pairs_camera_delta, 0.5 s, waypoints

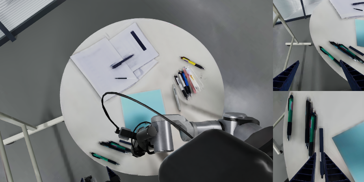R -14 236 1057, -42 32 85, 28 -85 45, 20. L -164 329 952, -34 -50 79, 91 -40 13, 103. Camera 1108, 0 -30 -95

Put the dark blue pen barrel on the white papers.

R: position x=+2 y=+4 z=+16 rotation rx=+0.1 ry=+0.4 rz=+0.4 grip=-2
